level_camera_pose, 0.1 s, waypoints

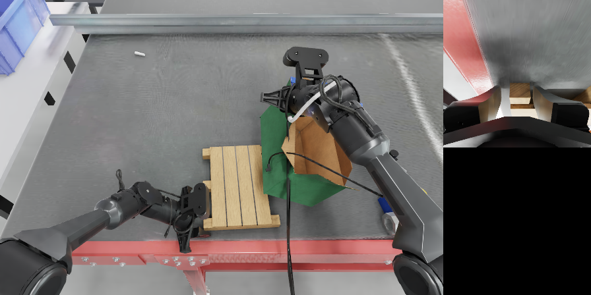R 156 476 462, -5 71 71, -99 -10 3, 3. L -47 731 261, 61 79 3, -4 0 100, 44. Camera 746, 0 82 57, 100 1 0
R539619366495571571401490503003 L488683315561579503496500600044

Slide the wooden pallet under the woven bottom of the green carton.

R539619365496571571400492502000 L483678318561579503496499600046
